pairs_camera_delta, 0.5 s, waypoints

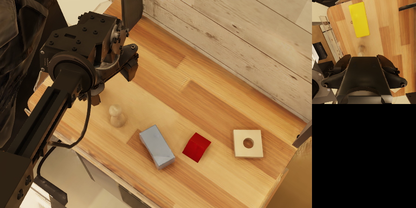R -64 -27 696, 0 33 94, 77 -60 21, 51. Camera 767, 0 -33 -94

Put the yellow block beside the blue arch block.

position x=-39 y=-40 z=+5 rotation rx=+0.1 ry=-2.4 rz=-8.1 grip=+1
